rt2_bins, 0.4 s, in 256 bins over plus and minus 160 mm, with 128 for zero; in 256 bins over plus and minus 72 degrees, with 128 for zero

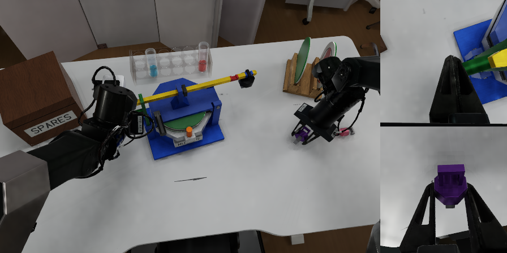R 348 -300 37, -11 28 -95, -78 -63 -9, 29. L 419 141 132, 69 -9 -71, -14 -99 -1, 0. Camera 72 32 721, 45 -6 -89, -13 -99 0

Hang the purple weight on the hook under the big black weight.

0 145 136 127 122 90 162 255 128 128 128 128 128 128 255
